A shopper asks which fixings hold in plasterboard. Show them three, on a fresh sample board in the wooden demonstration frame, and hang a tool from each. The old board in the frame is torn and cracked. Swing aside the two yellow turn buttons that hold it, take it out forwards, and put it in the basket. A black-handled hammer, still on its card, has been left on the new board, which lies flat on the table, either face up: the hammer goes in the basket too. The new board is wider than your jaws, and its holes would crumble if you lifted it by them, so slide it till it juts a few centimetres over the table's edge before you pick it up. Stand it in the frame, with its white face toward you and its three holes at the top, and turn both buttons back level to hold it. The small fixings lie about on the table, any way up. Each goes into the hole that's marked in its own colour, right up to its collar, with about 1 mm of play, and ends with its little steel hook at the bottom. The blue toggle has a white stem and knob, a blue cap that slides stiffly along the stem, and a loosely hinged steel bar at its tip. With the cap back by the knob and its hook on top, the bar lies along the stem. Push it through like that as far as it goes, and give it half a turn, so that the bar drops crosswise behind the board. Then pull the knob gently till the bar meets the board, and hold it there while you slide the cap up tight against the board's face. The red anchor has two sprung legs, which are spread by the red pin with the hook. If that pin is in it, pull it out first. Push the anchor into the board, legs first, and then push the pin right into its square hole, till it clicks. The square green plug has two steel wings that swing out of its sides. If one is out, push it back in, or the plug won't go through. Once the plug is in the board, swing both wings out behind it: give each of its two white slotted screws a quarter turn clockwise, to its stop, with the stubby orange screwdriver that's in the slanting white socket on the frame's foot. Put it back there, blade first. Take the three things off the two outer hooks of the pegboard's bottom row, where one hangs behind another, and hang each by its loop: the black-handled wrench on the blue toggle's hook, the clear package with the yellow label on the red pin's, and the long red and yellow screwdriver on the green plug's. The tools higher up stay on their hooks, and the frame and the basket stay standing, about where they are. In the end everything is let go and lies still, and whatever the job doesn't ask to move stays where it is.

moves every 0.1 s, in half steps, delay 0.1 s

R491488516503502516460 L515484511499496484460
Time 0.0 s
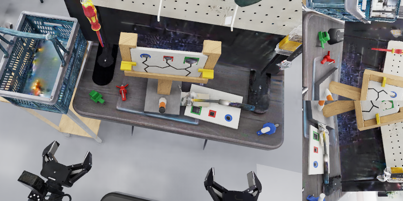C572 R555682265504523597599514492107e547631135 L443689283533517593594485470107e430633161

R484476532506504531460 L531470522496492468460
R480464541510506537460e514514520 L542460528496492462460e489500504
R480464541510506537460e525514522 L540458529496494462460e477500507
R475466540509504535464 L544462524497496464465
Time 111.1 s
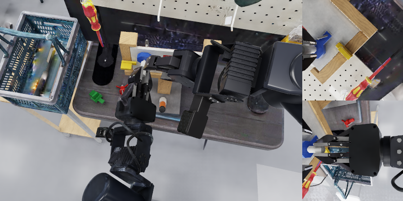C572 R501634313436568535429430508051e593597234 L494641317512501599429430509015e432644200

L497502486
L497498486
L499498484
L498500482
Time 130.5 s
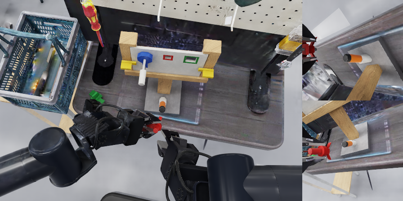C572 R507663279475572564468556424025e593592236 L503677291567570522532445577026e396619232

L499500504
L499500504
L499500504
L499500504
L499498506
L499498506
L499500504
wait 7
R492516512
R488528521
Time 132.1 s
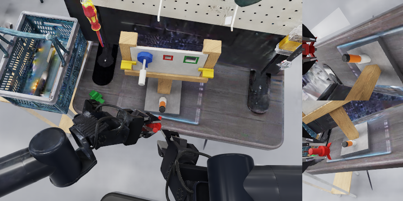C572 R507663279474572564468556424025e592592236 L503678291567570523532445577026e396620232

R491534518498502498500
R495528513
R494522511
R497516505
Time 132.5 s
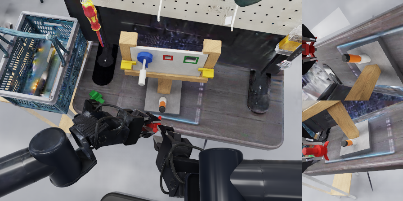C572 R505668283475573564468556424025e589594238 L503678291567570523532445577026e396620232

R499514504
R497514507
R498516509
R497516507
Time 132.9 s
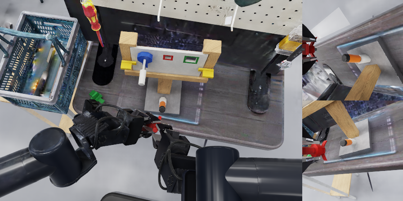C572 R504670285475573564468556424025e588595238 L503678291567570523532445577026e396620232

R499514506
R501510504
R500506500
R500504498
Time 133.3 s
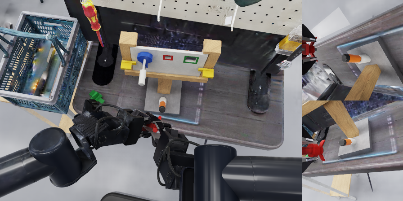C572 R504672286475573564468556424025e587595239 L503678291567570523532445577026e396620232

R502504498500500498480
R502504500500500498480
R502504500498500498489
R502504500498500500492
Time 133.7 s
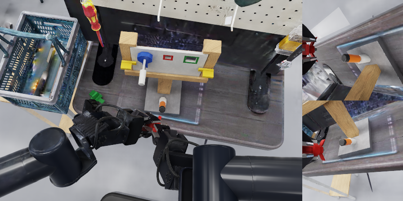C572 R503672286475573564468556424013e587595239 L503678291567570523532445577026e396620232

R502504500500502500492
R502502500500502500492
hold
hold
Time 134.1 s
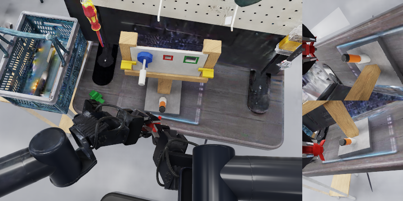C572 R503672286476573564468556424013e586595239 L503678291567570523532445577026e396620232

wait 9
R502498498
R501494496
R498490492
R496486491
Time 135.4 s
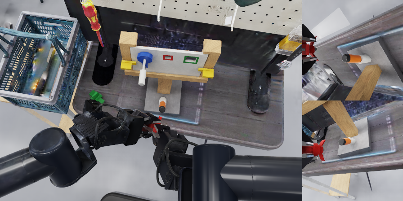C572 R504672285476573564467556424013e587595239 L503677291568570523532444577026e396620232

R494482489
R491480487 L497502505
R491480487 L496502503
R496480489
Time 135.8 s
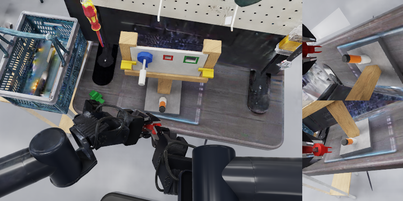C572 R503669283476573564467556424014e587595239 L503678291567570523532445577026e396620232

R495480487
R495480487
R496486493
R498492498
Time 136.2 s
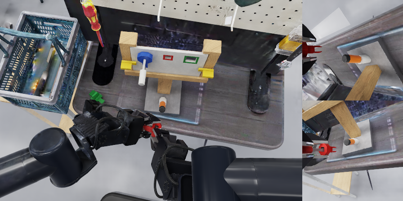C572 R502666281476573564467556424014e587595239 L503678291567570523532445577026e396620232

R498494500
R498496500
R498496500
R498496500
R498496500
R498496500
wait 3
R498496498
R500492498
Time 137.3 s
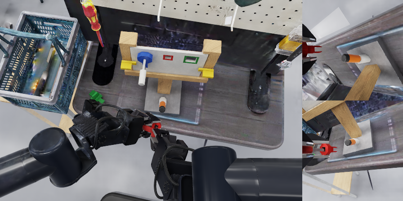C572 R502665281476573564468556424014e587594239 L503678291567570523532445577026e396620232

R511492494
R522494489
R535494483 Le506512489
R542494477 Le507514486
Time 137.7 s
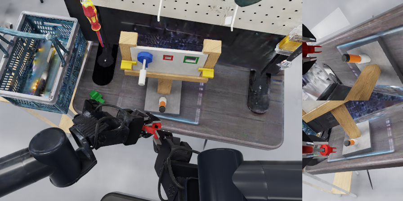C572 R505663279476573564467555424014e590593237 L502677291567570523532444577026e396620232

R543490481499506506490
R540488486499514515490
R528488498498520523490 L492512510508508511490
R516492507497524525490 L483522518515514523490
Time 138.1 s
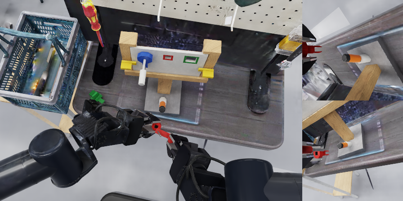C572 R513661276475572565458552426014e600593231 L502678291567571523534444576026e397621231

R515492511497526525490 L480522522518516527490
R515492511497526527490 L480518524519518525490
R517492513497526527490 L480520524519518525490
R515494511495524527490 L477522525520516527490e509498514
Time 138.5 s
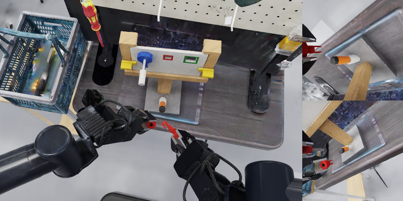C572 R516658279473568569436541435014e606596223 L498683295556579525553443563026e398620234

R515494511495524527490 L478522523519516525490e511500512
R515494511495526526490 L482522522519516525490
R517494513497526525490 L480522522519516525490
R515492513497526527490 L482520522519518525490
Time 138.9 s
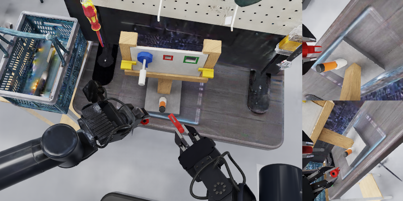C572 R519656282473564572418524447014e610598216 L493688300543585531571447547026e400619237

R516496511495526526490 L480522522518518527490
R517494513495526526490 L482520524519516525490
R517494513497526527490e505524466 L482520524519516525490
R517496513497526527490e503526467 L480522520518518527490
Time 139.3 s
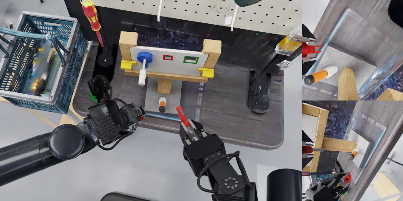C572 R521653285474560576407505463014e612602210 L488693304531587539585456530026e401618240

R511502506484542550490 L482520522519518525490
R506504501475560577490 L480520524519516525490
R505510495470566584490 L480522522517516525490
R500514492468564584490 L482522522519516525490
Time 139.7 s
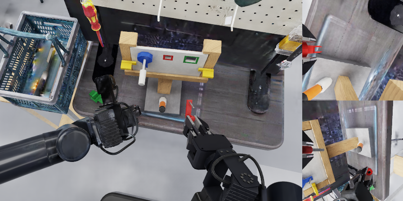C572 R523652287475558578408461499014e611610201 L484697308520585548595471513026e404618243

R497508495470564586490 L482522522520516527490
R494508493470564586490e443578442 L482522520518518527490
R494508493470564586490e429580441 L482522522519518525490
R496506493471564588490 L480526524519516525490e516512501
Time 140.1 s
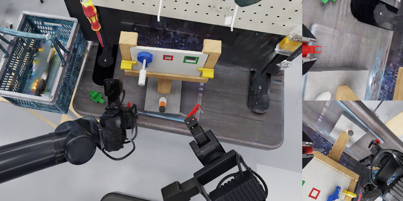C572 R524652287475559577460421547014e602624191 L480702313511581558599489497026e406619245

R497504495472564585490 L488540513511510516490e521520494
R497502495472564585490 L495550503504504507490
R502498500480544563490 L498540498
R512492508491526538490 L502522498
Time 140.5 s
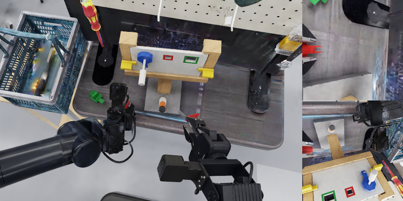C572 R523653287474558577528428564013e586636182 L477709316507577564600500490026e410621244

R517490513498520531490 L502508500
R513490512496520531490
R515492511496520529490 L500502500500500500517
R513490514498520531490 L500502500500500500517
